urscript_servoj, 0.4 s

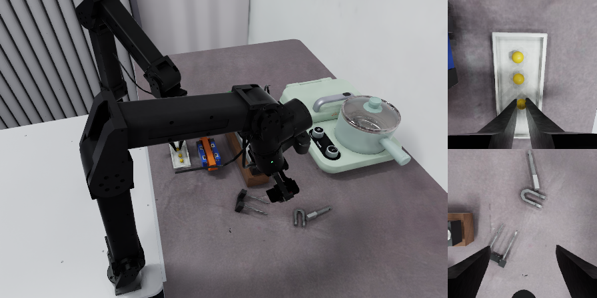R joints 11 97 84 -63 3 11, 358 -242 139, 26 -1 -97, 0 -100 1, 73. L joints -54 98 58 -47 2 37, 174 65 18, 1 -7 -100, -100 1 -1, 10. Camera 136 -619 687, 19 68 -71, 96 -27 -1
servoj([0.1934, 1.6855, 1.4702, -1.0958, 0.0585, 0.1895]) # right
rq_move(44) # right
servoj([-0.9353, 1.7067, 1.0049, -0.8119, 0.0298, 0.6531]) # left
rq_move(225) # left

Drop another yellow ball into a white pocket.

rq_move(47) # right
servoj([-0.9285, 1.6982, 1.1507, -0.9681, 0.0303, 0.6620]) # left
rq_move(244) # left
